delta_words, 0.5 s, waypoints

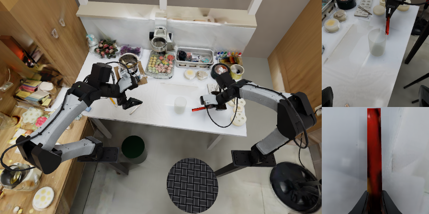R 250 869 450, -40 92 6, -16 -14 98, 13. L -118 668 413, 79 58 22, 27 0 -96, 87. Camera 933, -2 89 46, 100 2 0

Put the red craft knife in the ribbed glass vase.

R left 36 up 84 near 10 tipaway 20 ccw 25 tipright 24 close 13 L right 0 tipaway 0 open 1
